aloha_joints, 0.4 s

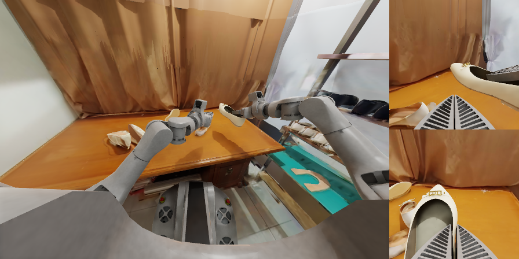R joints -63 -51 -3 -116 67 -59 -9, 442 -240 340, 84 31 -44, 35 -94 1, 5. L joints 68 19 30 -131 -40 53 25, 371 -75 356, 86 -47 -20, -48 -87 -1, 0. Base. Camera -238 26 635, 84 -1 -55, 1 -100 3
[1.180, 0.335, 0.521, -2.293, -0.697, 0.917, 0.442, 0.00, -1.095, -0.898, -0.053, -2.018, 1.164, -1.034, -0.149, 0.04, 0.000, 0.000, 0.000]

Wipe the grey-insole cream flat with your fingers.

[1.180, 0.335, 0.521, -2.293, -0.697, 0.917, 0.442, 0.00, -1.349, -0.587, 0.120, -2.207, 0.976, -1.004, -0.401, 0.00, 0.000, 0.000, 0.000]
